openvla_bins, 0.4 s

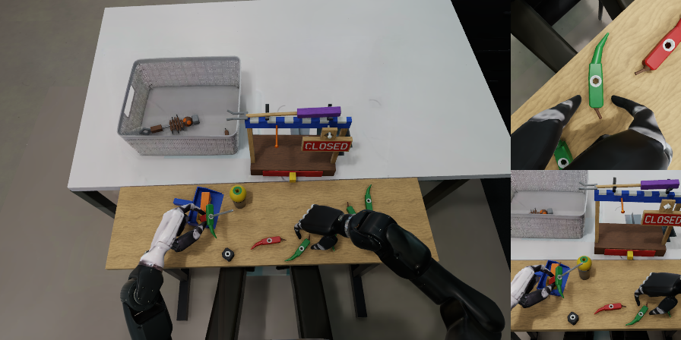R 132 189 850, -18 66 73, -75 -57 33, 33, tips 2 88 168, 2 139 186, -10 96 122, -27 101 119, -48 106 117. L -124 119 807, 81 -12 57, -23 -96 13, 15, tips -4 106 163, -3 144 171, 7 109 114, 24 112 115, 42 111 114. Camera 862, -4 -45 -89

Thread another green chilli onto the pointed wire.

128 130 130 129 128 126 0 128 133 126 128 121 126 128 128 128 128 128 128 128 128 128 128 128 128 128 128 128 0 128 128 128 128 128 128 128 128 128 128 128 128 128 128 128
